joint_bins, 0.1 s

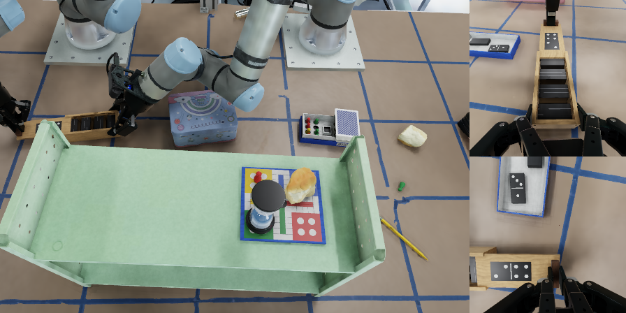R joints 55 -89 136 -136 -90 -45, 385 -475 50, 0 1 -100, 18 -98 -1, 12. L joints -130 -130 -115 12 63 30, 349 -253 24, 13 -70 -71, -98 -18 0, 63. Camera 889 38 807, -49 5 -87, 1 100 5

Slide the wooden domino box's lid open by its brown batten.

128 128 128 128 128 128 100 128 129 128 126 128 128 232
